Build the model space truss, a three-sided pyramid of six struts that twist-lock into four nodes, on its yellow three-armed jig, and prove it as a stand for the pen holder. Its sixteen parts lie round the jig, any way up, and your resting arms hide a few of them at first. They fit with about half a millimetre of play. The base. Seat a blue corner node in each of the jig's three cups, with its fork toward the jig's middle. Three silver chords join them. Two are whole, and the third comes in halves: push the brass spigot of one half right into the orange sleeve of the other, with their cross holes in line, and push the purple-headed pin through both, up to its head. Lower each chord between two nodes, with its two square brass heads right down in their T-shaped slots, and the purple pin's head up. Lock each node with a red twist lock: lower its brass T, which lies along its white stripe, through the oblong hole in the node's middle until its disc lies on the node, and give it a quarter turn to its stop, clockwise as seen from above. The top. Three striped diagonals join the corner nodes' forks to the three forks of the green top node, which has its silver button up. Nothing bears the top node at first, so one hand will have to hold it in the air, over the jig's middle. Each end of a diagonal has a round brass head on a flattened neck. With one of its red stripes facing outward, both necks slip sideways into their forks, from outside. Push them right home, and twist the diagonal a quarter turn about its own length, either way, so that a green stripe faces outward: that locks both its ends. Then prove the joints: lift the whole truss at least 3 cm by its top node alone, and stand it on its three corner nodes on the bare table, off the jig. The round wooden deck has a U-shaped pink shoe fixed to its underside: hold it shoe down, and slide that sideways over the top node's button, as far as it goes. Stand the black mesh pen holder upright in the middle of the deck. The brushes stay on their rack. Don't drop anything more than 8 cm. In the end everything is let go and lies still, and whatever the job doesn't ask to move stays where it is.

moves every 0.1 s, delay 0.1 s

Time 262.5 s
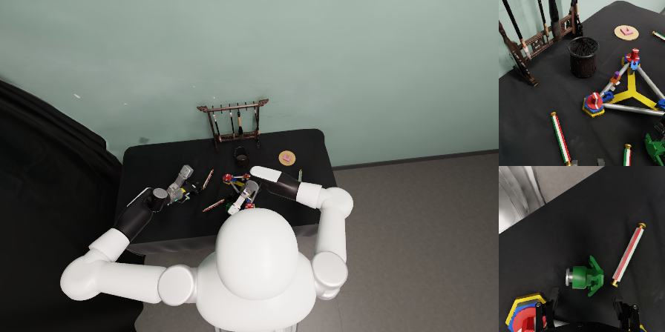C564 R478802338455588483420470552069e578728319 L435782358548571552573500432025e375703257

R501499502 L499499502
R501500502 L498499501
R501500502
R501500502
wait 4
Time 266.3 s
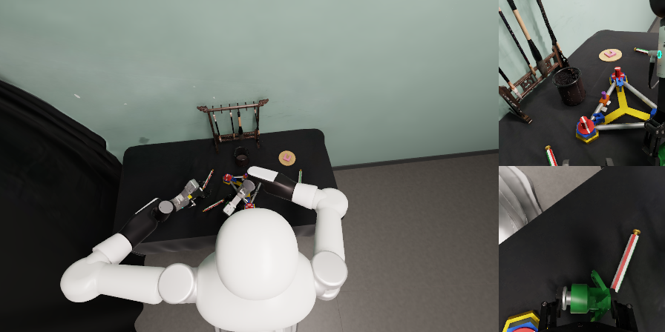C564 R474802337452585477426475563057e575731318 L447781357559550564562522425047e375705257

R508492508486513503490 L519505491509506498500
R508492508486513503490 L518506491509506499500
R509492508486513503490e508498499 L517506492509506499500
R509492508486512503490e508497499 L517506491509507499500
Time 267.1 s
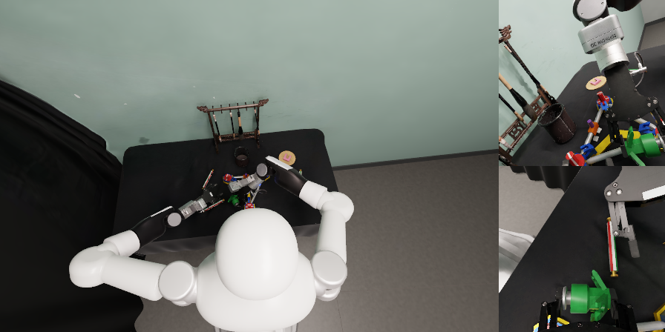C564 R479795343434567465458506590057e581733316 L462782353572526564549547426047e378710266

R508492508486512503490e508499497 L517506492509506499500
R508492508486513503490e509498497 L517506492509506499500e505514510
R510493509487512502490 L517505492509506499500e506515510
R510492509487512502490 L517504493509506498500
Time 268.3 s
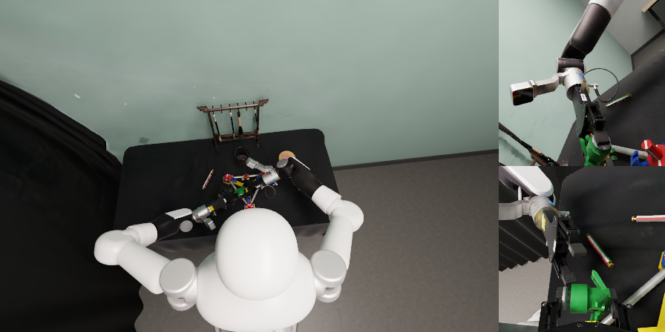C564 R487787349415543471496551586057e591738310 L478784347585501552536571439047e385722279

R503495503495505502490e505496499 L507501498504502499500
R505496505495506500490 L508502496504503500500
R504495503494505501490 L508502497504503500500
R502495503495504502490 L507502498503502499500
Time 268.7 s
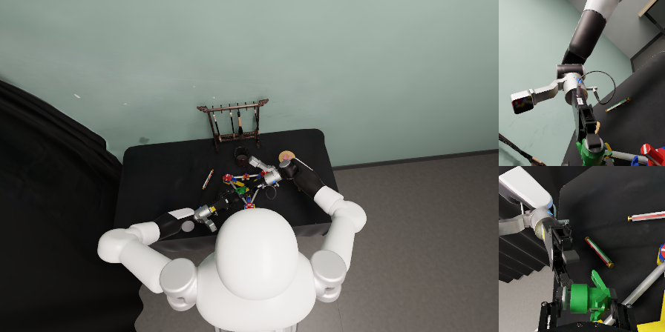C564 R488786350412539473501558581057e593737309 L481784346587497549534575443047e387724281

R502498502498502501490 L505502498
R501498501 L502502498
R501498501
R500498501
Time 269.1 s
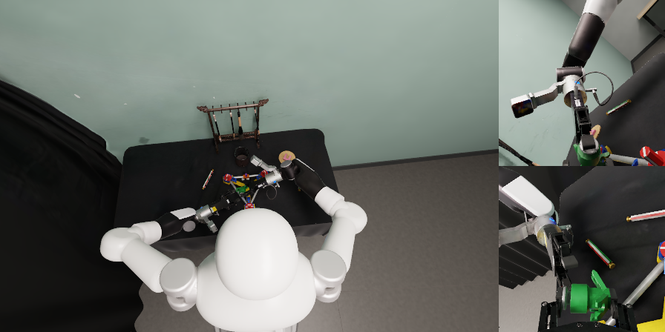C564 R488785351411538474502559580057e593738308 L482784346588496548534575444047e388725282

R500498501
R500498501
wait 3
L507500503
L513500506
L513500507
L509501505
L507501504
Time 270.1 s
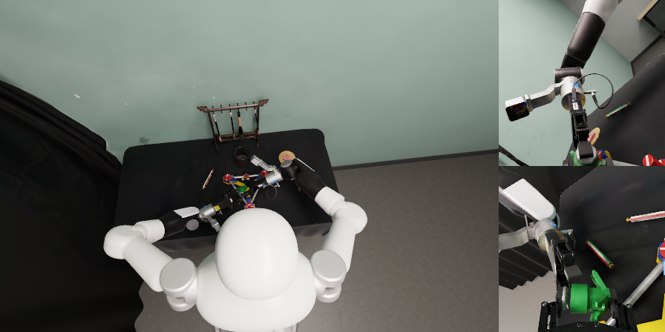C564 R488785351411538474502559580057e593738308 L487784348588496548534575444047e390726285

L506500504
L506500504
L506500505
L506500505
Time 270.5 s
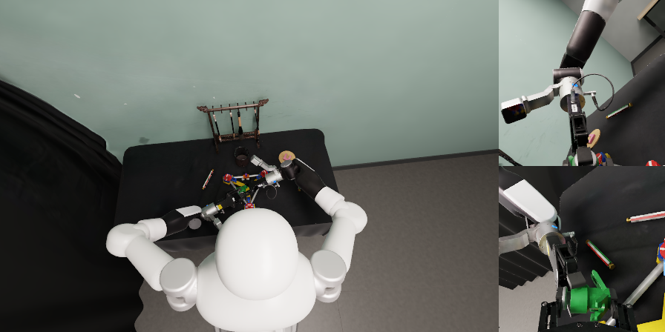C564 R488785351411538474502559581057e593738308 L489784349588496548534575443047e391727286

L505500505
L502500503
hold
hold
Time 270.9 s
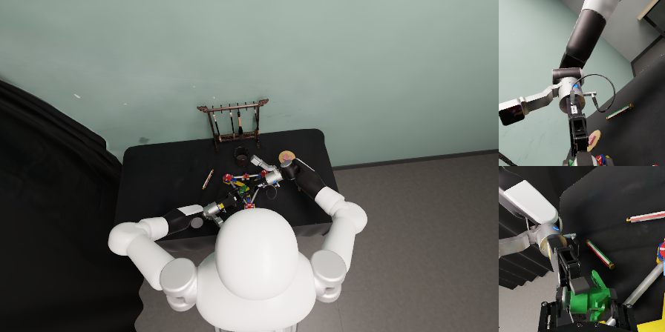C564 R488785351411538474502559581057e593738308 L491784350588496548534575443047e392728287

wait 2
L499500501501499500460
L500500501500499500460
L500500500500500500465
L500501499500500500467
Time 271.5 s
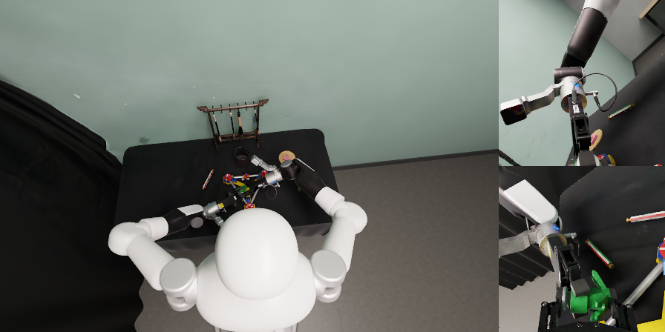C564 R488785351411538474502559581057e593738308 L491784351587496549535575444034e392728287

L500501499500500500467
L500501499500500500467
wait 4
R500500500500500500514
R500500500500500500511
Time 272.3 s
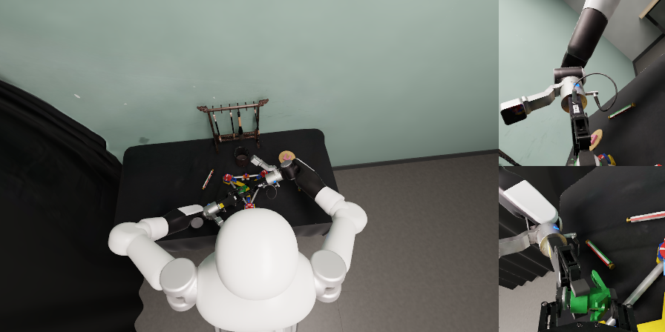C564 R488785351411538474502559581057e593738308 L491784350587496549535575444034e392728287

R500500500500500500509
L500498502
L500498502
L500498501
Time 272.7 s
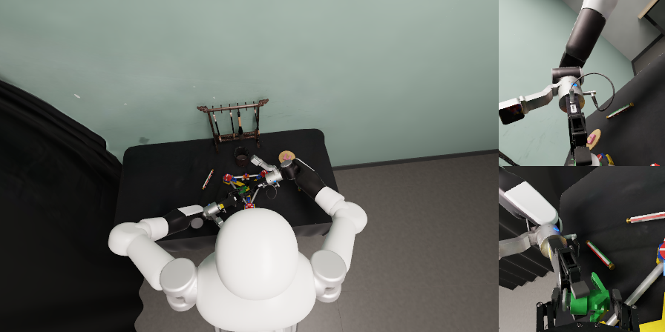C564 R489784351411538474501559580067e594736309 L491784350587496548534575444034e392728287

L500498501
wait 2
R511492506
R522484511
R524484514
R525486512506497496500
R529485510512493494500
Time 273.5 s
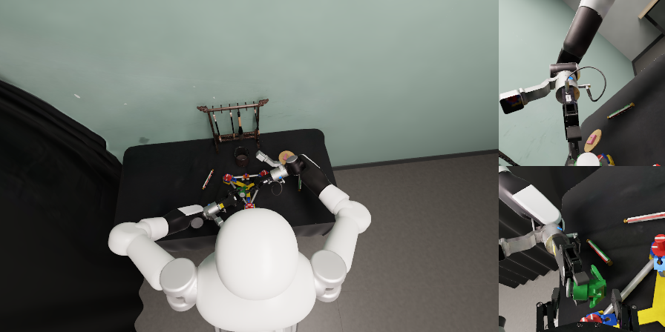C564 R499778355414542472500555584067e597731309 L491784350587496548535575444034e392728287

R530484510515492493500
R528486508515492492500
R526487506515491492500
R526487506515491493500
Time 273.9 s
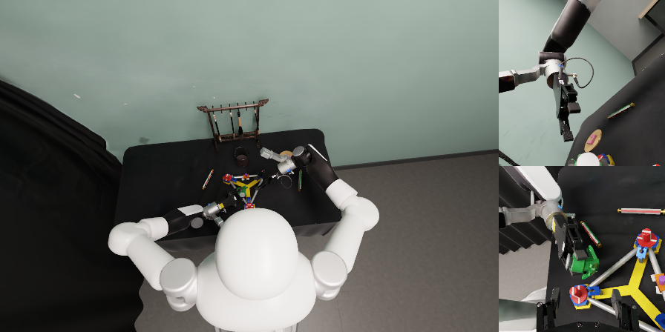C564 R510773358422557473493535593067e601723309 L491784350587496548535575444034e392728287

R526487506515491493500
R527487505515491493500e510472498
R526486505514491493500e510471497
R528486507515491491500
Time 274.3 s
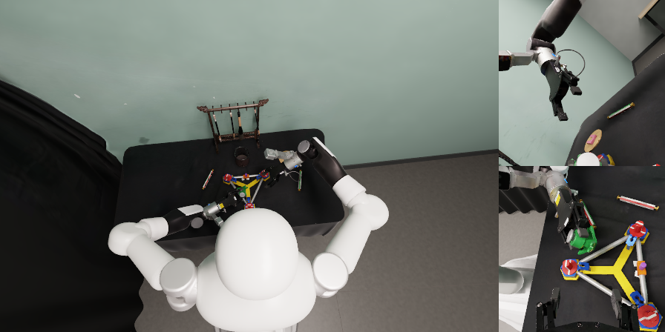C564 R520769360431568476484518597067e605715308 L491784350587496548535575444034e392728287

R526487506515491492500
R526488505515491493500
R526491505514490493500
R525492506513490492500e506477494
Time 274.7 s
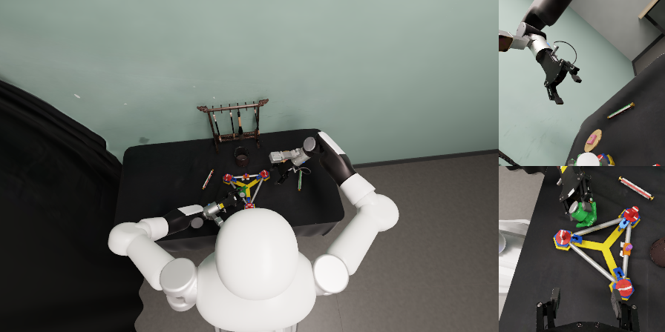C564 R532765363443581484469497595067e609707306 L491784350587496548535575444034e392728287

R524497506513489492500e505477495
R525498507513489492500
R524504506512488492500
R522507505511487492500
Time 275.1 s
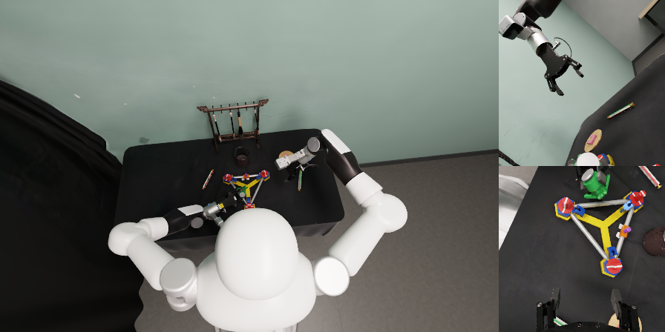C564 R541765366454588491454485587067e610701304 L491784350587496548535575444034e392728287

R521513505509487492500e499487499
R520516505508487492500e497485501
R520519507508486490500
R518523507508485491500
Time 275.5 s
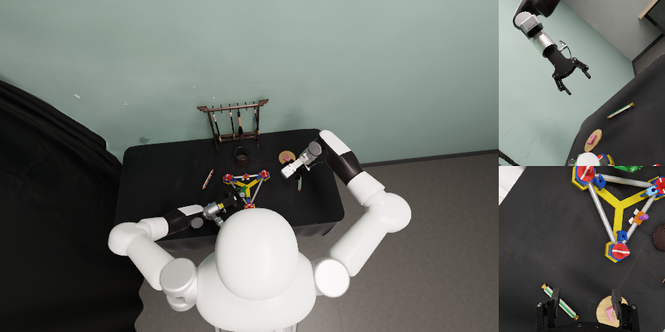C564 R550771369466594495435481573067e610698304 L491784350587496548535575444034e392728287

R516526506507485491500
R517529505505486491500e492496506
R516529505505486491500e491495507
R519528506506485490500
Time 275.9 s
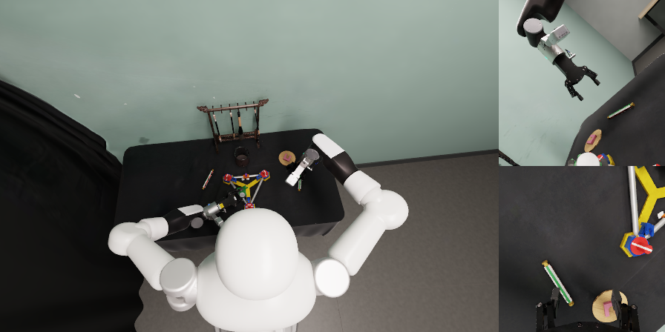C564 R557784372481598500416484552067e607698307 L491784350587496548535575444034e392728287

R516527506506485491500
R516529505505486491500
R515527504505487492500
R512523503504489493500
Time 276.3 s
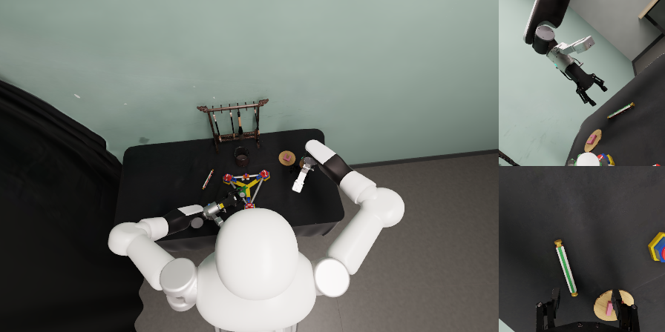C564 R564794376494600507406492533067e606699308 L491784350587496548535575444034e392728287

R509519501503491495500
R503512499501494497500
R503510498501496498500
R504510501502495497500
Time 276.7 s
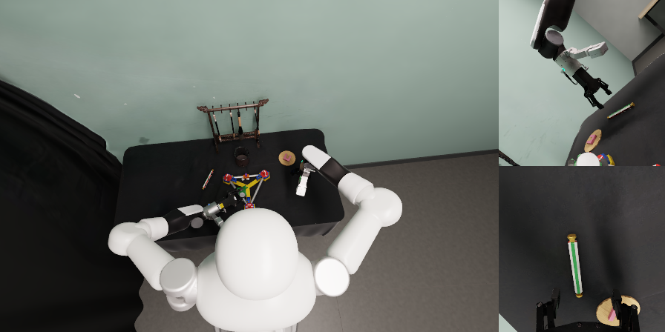C564 R566798377497600510403495525067e605701308 L491784350587496548535575444034e392728287

R505511499501495497500
R503509499500496498500
R503508500501497498500
R504508501501497498500
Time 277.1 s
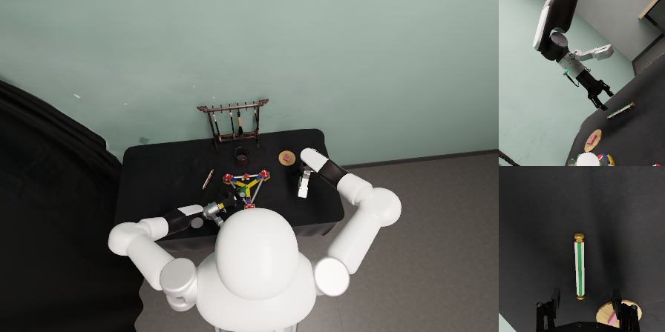C564 R568801378501599512402498519067e605702309 L491784350587496548535575444034e392728287

R503508500501496498500
R503507500501497498500
R501504498
R499503498
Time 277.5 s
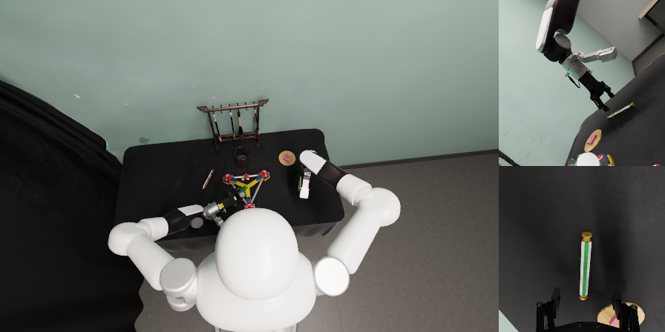C564 R569803378502599513401500515067e605702309 L491784350587496548535575444034e392728287

R499502499
hold
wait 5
R501511501500500500463
R501519502500500501463
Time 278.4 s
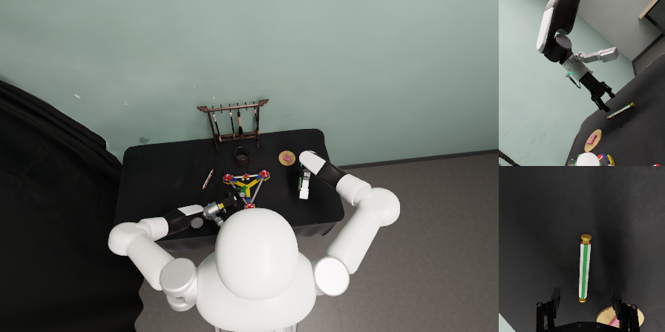C564 R569805378502599514401500515056e605703309 L491784350587496548535575444034e392728287

R502521500499500500474
R502516501499500500493
R500513501
R501509501
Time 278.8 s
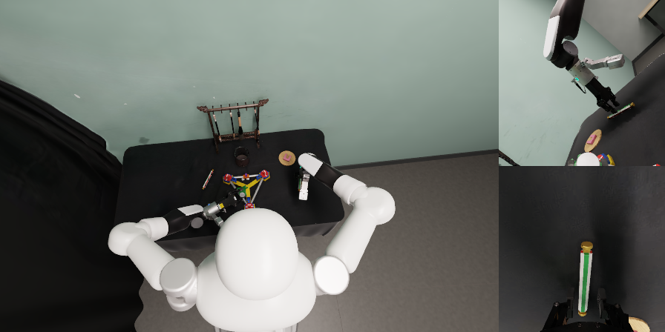C564 R569812379501599513401499515030e603706311 L491784350587496548535575444034e392728287

R500507500
R501507501
R501508501
R501508501
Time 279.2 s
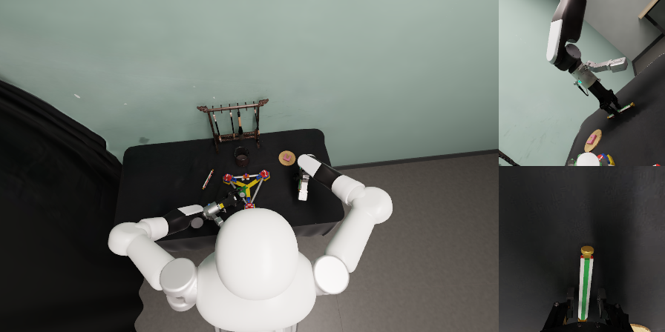C564 R570815379501599513401499515030e602708312 L491784350587496548535575444034e392728287

R500507500
R500505500
R501502500
hold
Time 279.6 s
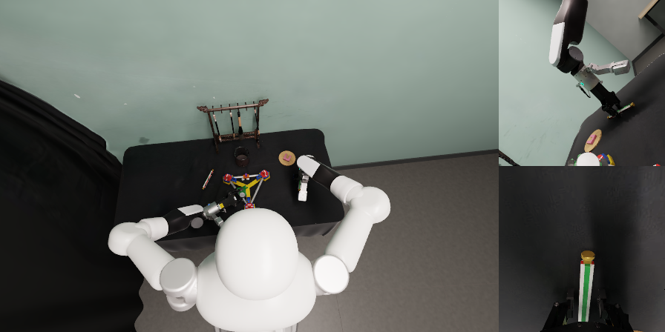C564 R569817379501599512401500515030e601709312 L491784350587496548535575444034e392727287

hold
hold
R500500500500500500470 L501499504494501501490
R500500500500500500470 L503497509488503502490
R500500500500500500482 L503494510487504502490
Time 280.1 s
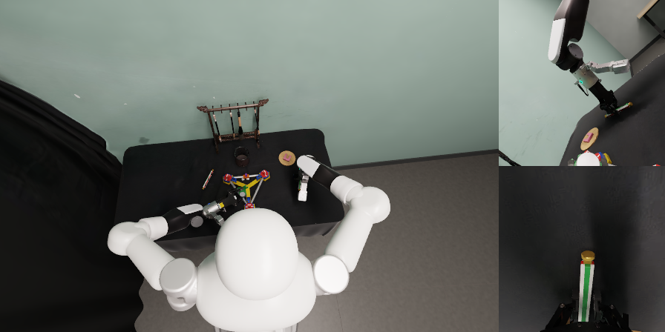C564 R570817379501599512401500515013e601709312 L491784352588502547533570436034e392725287

R500500500500500500487 L503494510488503502490
R500500500500500500487 L503494510488503502490
R500500500500500500487 L503494510487504502490
R498485500500502501490 L503495509488504502490
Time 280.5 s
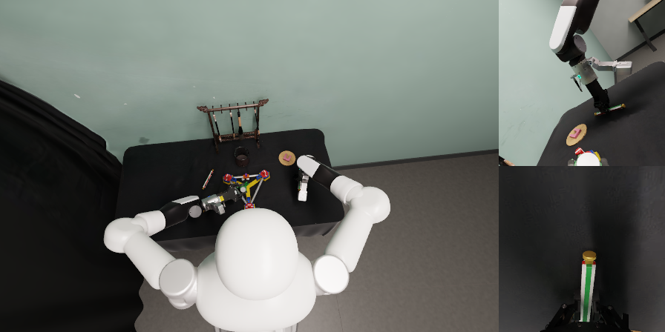C564 R570817379501599512401500515013e602708312 L492782356590513541528556422034e391719290

R496470500501503503490 L503496509490503502490
R495470503501502504490 L502497507493502502490
R490482502501506508490 L502497508491503502490
R484490499501510513490 L502498509488504502490
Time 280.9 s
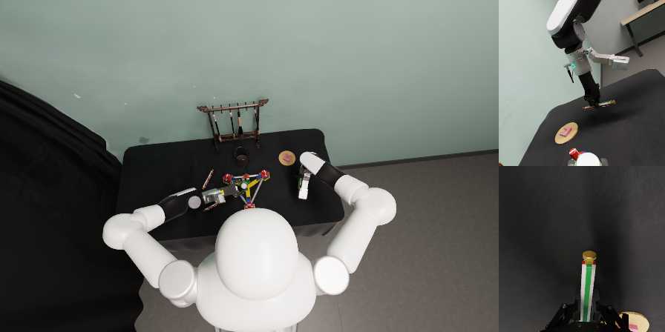C564 R567808379493599513403490523013e606706309 L493780360592521534522542412034e393715293

R482492498501511515490 L503496512488503503490
R482494498501512515490 L503496511487503503490
R482494498501512515490 L503495511488504502490e507497507
R482494498501511515490 L503495513488503502490e508499508
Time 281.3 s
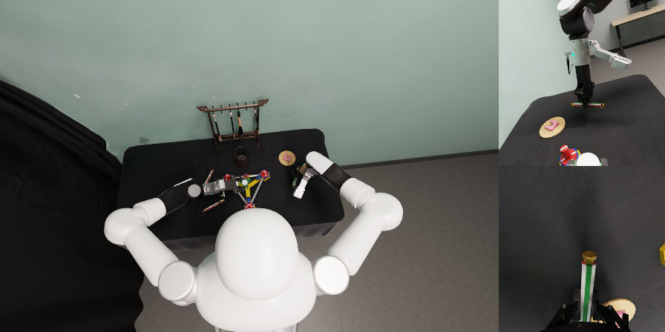C564 R559805378474595517413469539013e610707305 L494779363592530523517523404034e396712297

R482494498500511516490 L503495513487503502490
R482495497500511516490 L504495512488504503490
R483495497501512515490 L504494513488503503490
R482494496500512515490 L504494512487503502490
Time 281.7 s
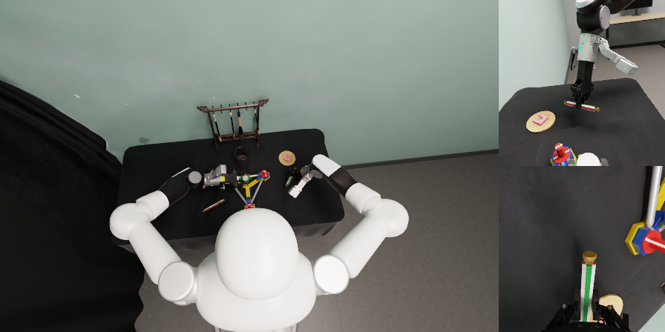C564 R552803378457587524430451553013e615709300 L495777367592537512511503401034e400711301

R482494497500511515490 L502497508493502501490
R482494498501511515490 L502499505
R482495496500512515490
R482495496500512515490
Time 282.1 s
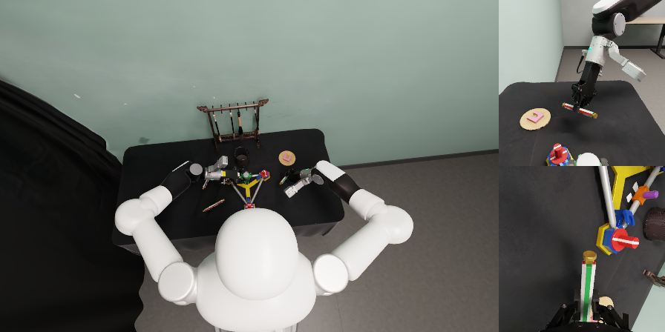C564 R545800377444576533453438563013e618713295 L496777369592537509510500401034e403711303

R482494496500511515490e507512487
R482495496500511515490e507513488
R482495496500511515490
R482496495500511515490
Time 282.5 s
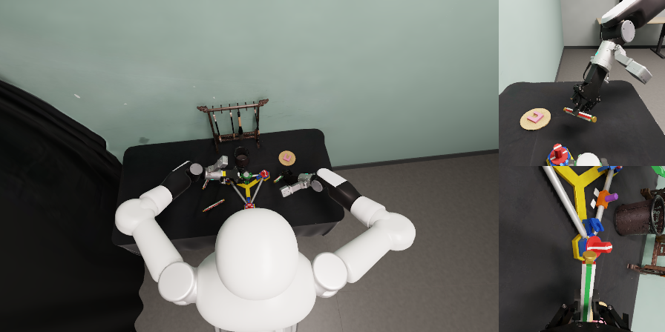C564 R539798377436564543476430568013e621716292 L496777369592538510510500401034e403711303

R482495496501511515490
R482495496500511515490
R482495496500511515490
R482495496500511515490
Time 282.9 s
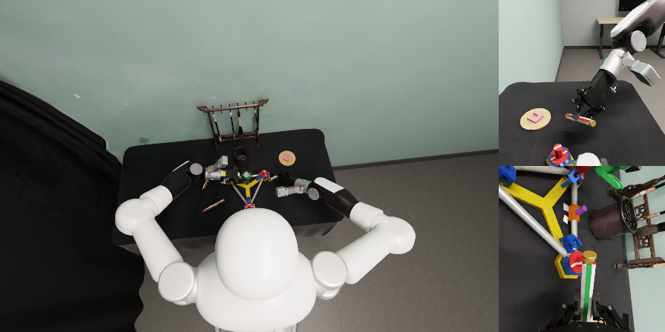C564 R532795377432548555504427568013e621720290 L496777369592538510510500401034e403711303

R481496495500511515490
R480495495500511515490
R479495495500510516490
R479495495500510516490
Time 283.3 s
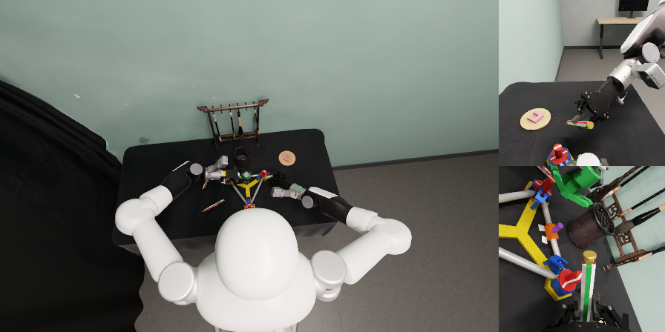C564 R526792376434532568532431565014e620725290 L496777369592538510510500401034e403711303

R480496495499511515490
R479496495499511515490
R479495495500511516490
R479495495500510515490
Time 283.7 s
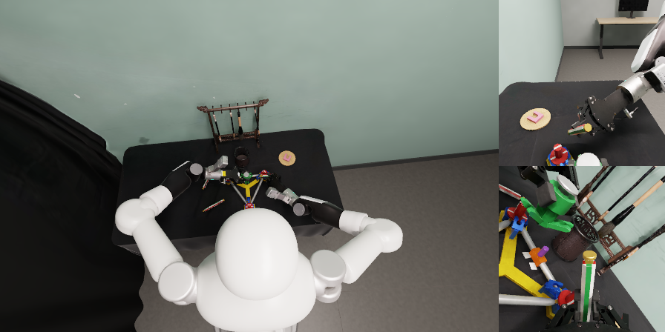C564 R518790376442517580560442555014e616733291 L496777369592538510510500401034e403711303

R485498495500505509490
R488501499500502505490e492513501
R491502504500502503490
R490503505500502503490
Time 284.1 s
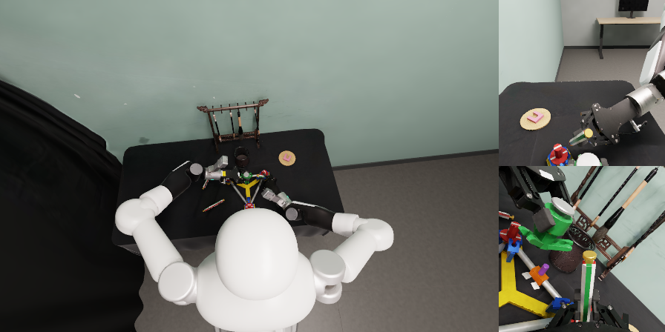C564 R514790375445513583566447552014e612738293 L496777369592538510510500401034e403711303

R492502505500502503490
R492502504500501503490
R493501503500501502490
R494501504500502502490
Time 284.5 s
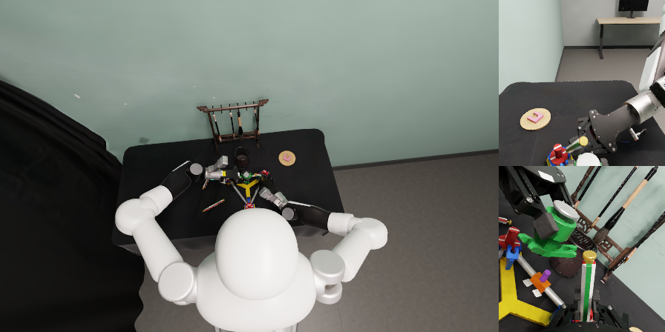C564 R511791377446511584569449551014e609741294 L496777369592538510510500401034e403711303

R494501503
R496501502
hold
hold
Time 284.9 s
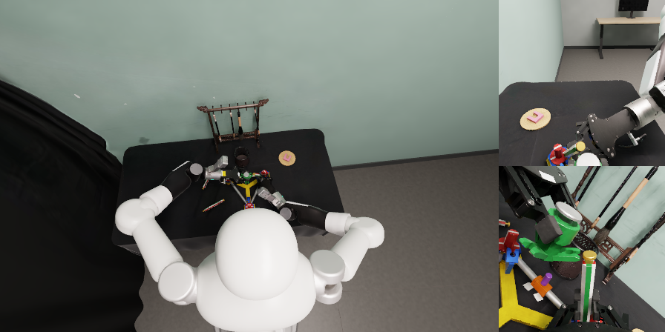C564 R510792378447510584570449550014e607742295 L496777369592538510510500401034e403711303

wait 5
R500500499
R500500499501499501490
R498501502
R496504506
R495502504
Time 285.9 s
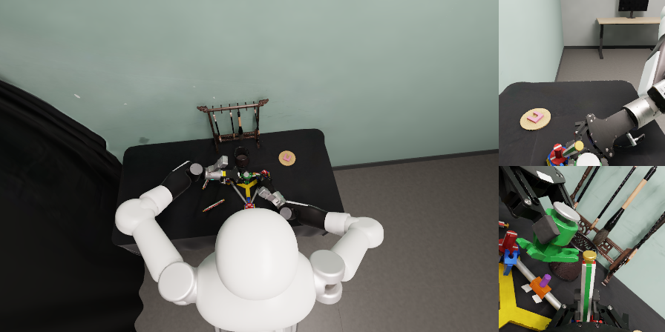C564 R509792379446509584570450550014e607742295 L496777369592538510510500401034e403711303

R496500504
R497500504
R497500502
R498500500
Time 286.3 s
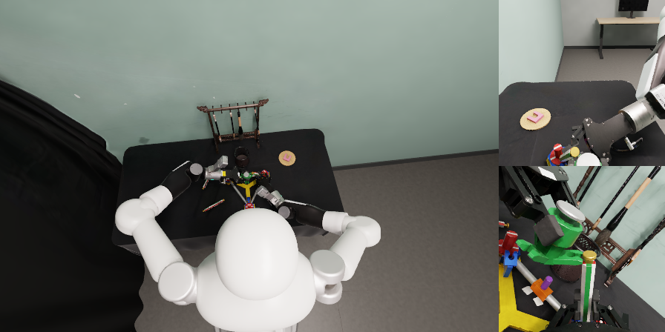C564 R508793380446510584570450551014e605743296 L496777369592538510510500401034e403711303

R497500499
R496501498
R495503497
R495504496
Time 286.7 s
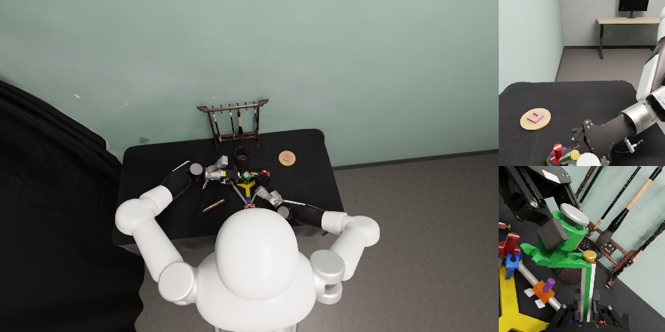C564 R507793379447509584570450550014e604744296 L496777369592538510510500401034e403711303

R496503496
R497502497
R497502497
R497502497
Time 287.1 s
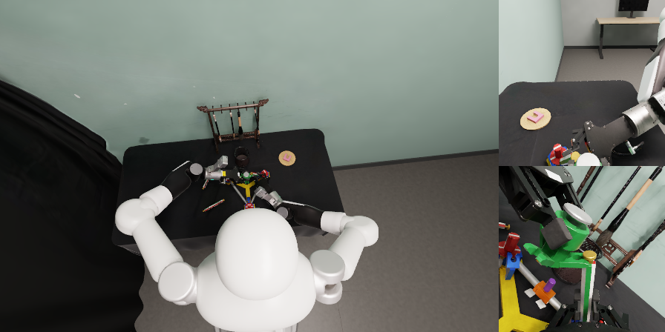C564 R506793379447508584571449550013e604744296 L496777369592538510510500401034e403711303

R497502497
R497502497
R497502497
R498502497
R498502497
R498502497
R498502497
R498502497
R498502497
R498502497
R498502498
R498502498
R498502498
R498502497
R498502497
R497501497
R497501498
R497502498
R497502499
R498502498
R499502497
R498502497
R498501497
R498502497
R498502498
hold
R503497503
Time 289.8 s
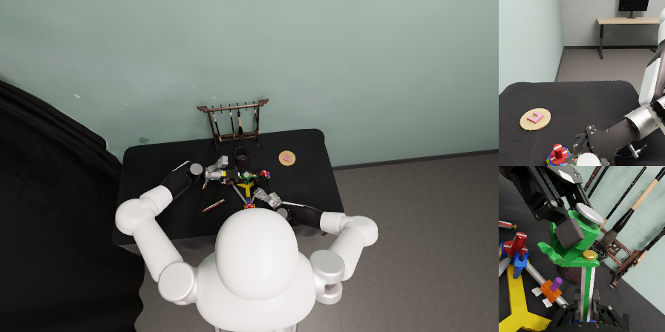C564 R505794378446509584570450551013e603745296 L496777369592538510510500401034e403711303

R502498503
R502498503
R501498502
R501499502
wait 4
R499500499
R497502498
R496503497
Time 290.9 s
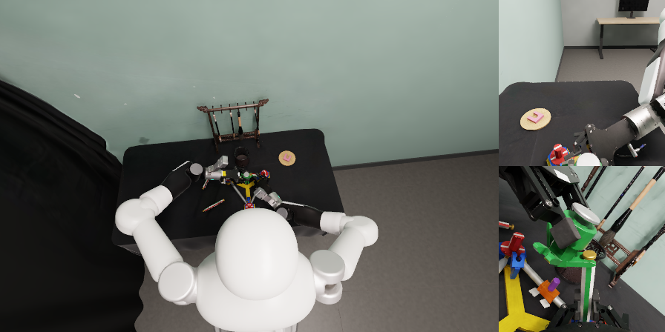C564 R505794378447509584571450550013e603745296 L496777369592538510510500401034e403711303

R495503496
R496503496
R496503496
R496503496
